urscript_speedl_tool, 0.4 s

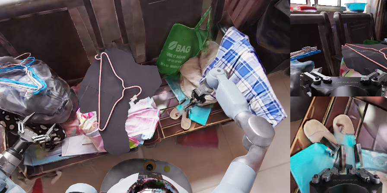R 280 1300 365, -24 96 -17, -56 1 83, 17. L -424 937 201, 42 29 86, 90 0 -44, 104. Camera 1319, 0 95 30, 100 0 0

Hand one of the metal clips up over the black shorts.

speedl(in_tool([0.031, -0.004, -0.101, 0.00, 0.02, 0.00]), a=5) # right
rq_move(240) # right
speedl(in_tool([0.000, 0.000, 0.000, 0.00, 0.00, 0.00]), a=5) # left
rq_move(0) # left
